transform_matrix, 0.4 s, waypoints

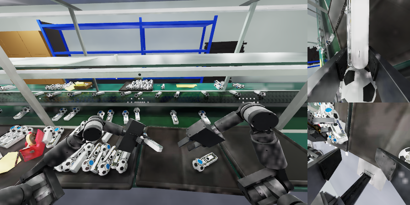R 463 -155 199, 9 63 -77, 13 -77 -62, 63. L 534 39 153, 20 -72 -67, -59 46 -67, 29. Base. Camera 138 -2 637, 87 0 -49, -1 -100 -2
right matrix: 0.987 0.135 0.093 0.463 0.046 -0.772 0.634 -0.155 0.157 -0.621 -0.768 0.199; gripper: 0.063
left matrix: -0.782 -0.590 0.201 0.534 -0.529 0.456 -0.716 0.039 0.331 -0.666 -0.669 0.153; gripper: 0.029
base: 0.000 0.000 0.000

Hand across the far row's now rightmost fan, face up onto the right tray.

right matrix: 0.932 0.356 0.065 0.457 0.211 -0.681 0.701 -0.105 0.294 -0.640 -0.710 0.211; gripper: 0.064
left matrix: -0.948 -0.319 0.003 0.502 -0.197 0.578 -0.792 -0.011 0.250 -0.751 -0.611 0.155; gripper: 0.000
base: -0.001 0.000 0.001
